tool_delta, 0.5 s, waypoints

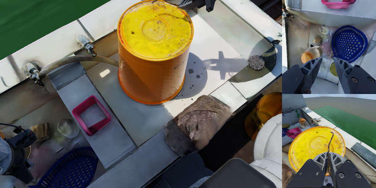R 132 528 525, -73 68 5, 9 2 100, 4. L -318 615 77, -15 98 13, 71 19 -67, 31. Camera 725, 0 92 39, 100 0 0

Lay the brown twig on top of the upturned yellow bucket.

R528438585514495483496 L500500500500500500501
